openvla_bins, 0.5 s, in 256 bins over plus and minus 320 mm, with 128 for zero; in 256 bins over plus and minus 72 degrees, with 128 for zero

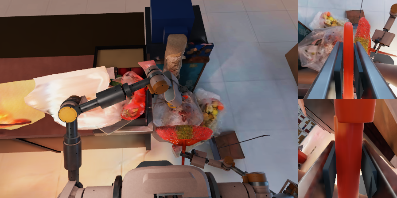R 239 388 1251, -91 -18 37, 41 -28 87, 20. L 162 -8 875, 51 31 80, 10 90 -42, 9. Camera 1853, -1 -42 -91

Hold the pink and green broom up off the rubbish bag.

131 142 95 139 129 130 0 128 128 128 128 128 128 0
